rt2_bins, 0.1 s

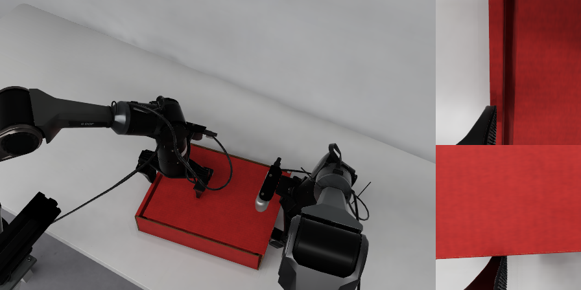R 312 -182 57, -3 31 -95, 100 10 0, 99. L 279 52 79, 3 3 -100, 14 -99 -2, 99. Camera -201 -297 984, 54 28 -79, 46 -89 0

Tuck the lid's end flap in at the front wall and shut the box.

0 128 128 128 128 128 128 0 128 130 126 120 129 128 0
